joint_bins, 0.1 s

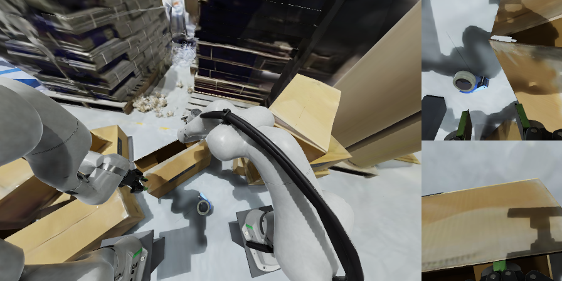R joints 29 59 -4 -92 16 167 -13, 669 -12 362, 25 12 -96, 44 -90 0, 0. L joints -7 23 6 -154 -68 154 -34, 306 280 396, -11 -37 -92, 97 17 -19, 53. Camera 78 -4 1163, 54 -17 -82, -17 -98 9

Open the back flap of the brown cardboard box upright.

129 129 127 136 127 123 130 0 120 129 123 127 133 135 119 153
